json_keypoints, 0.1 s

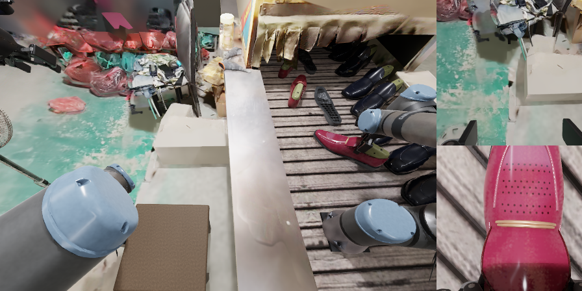R 348 -638 339, -1 0 -100, 80 -60 0, 67. L 368 537 702, 48 3 -88, 2 -100 -2, 88. Camera -117 2 1024, 56 1 -83, 2 -100 0
{"right": {"points": [348.9, -638.0, 458.8, 313.2, -612.0, 339.0, 382.8, -664.5, 338.7]}, "left": {"points": [310.2, 533.8, 807.3, 369.0, 483.3, 701.1, 367.0, 590.8, 703.3]}}

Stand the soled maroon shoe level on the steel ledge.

{"right": {"points": [348.9, -637.9, 461.6, 329.8, -624.1, 341.7, 367.2, -652.2, 341.6]}}
